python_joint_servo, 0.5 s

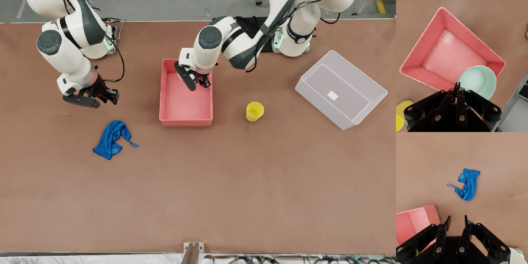R joints 26 -13 -3 -145 6 135 33, 407 -330 214, 2 8 -100, -24 -97 -8, 42. L joints -34 14 -24 -122 -9 134 5, 289 26 164, -17 -13 -98, -81 -54 22, 3. Camera 834 43 1081, -32 -2 -95, 0 100 -2
right.servo_j([0.456, -0.224, -0.057, -2.527, 0.103, 2.355, 0.576])
right.gripper.move(0.042)
left.servo_j([-0.589, 0.250, -0.417, -2.122, -0.161, 2.344, 0.096])
left.gripper.move(0.003)

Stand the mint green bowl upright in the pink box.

right.servo_j([0.456, -0.224, -0.057, -2.527, 0.103, 2.356, 0.576])
left.servo_j([-0.622, 0.275, -0.421, -2.071, -0.114, 2.309, 0.066])
left.gripper.move(0.000)
